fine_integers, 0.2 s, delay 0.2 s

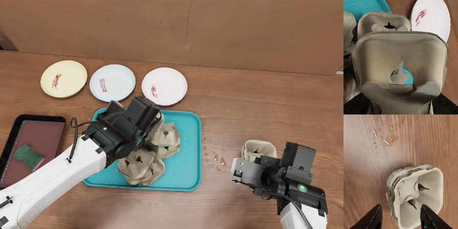R 267 -284 147, 48 9 -87, 87 -14 47, 37. L 367 54 192, 61 -6 -79, 68 -47 57, 58. Camera 51 -42 847, 47 2 -88, 7 -100 2
26747,-28362,14726,21068,18606,6242,3698,36726,5427,19161,22872,13417,7393,5817

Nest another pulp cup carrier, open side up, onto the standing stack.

27616,-22174,18933,22447,18326,11211,3808,32747,4492,21480,21436,10107,5758,1718
